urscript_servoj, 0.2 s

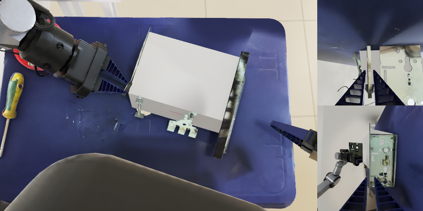R joints -31 -47 41 -40 -151 81 -133, 355 -197 114, 27 93 -25, 3 -26 -96, 17. L joints -30 46 -34 -67 108 66 8, 346 134 60, -1 -74 -67, 100 -1 -1, 18. Camera 137 -16 906, 22 7 -97, 31 -95 0
servoj([-0.5416, -0.8205, 0.7084, -0.6969, -2.6277, 1.4107, -2.3149]) # right
rq_move(213) # right
servoj([-0.5189, 0.7991, -0.6011, -1.1737, 1.8914, 1.1442, 0.1405]) # left
rq_move(210) # left

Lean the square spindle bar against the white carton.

rq_move(212) # right
servoj([-0.5155, 0.8168, -0.5920, -1.1752, 1.9046, 1.1615, 0.1486]) # left
rq_move(209) # left
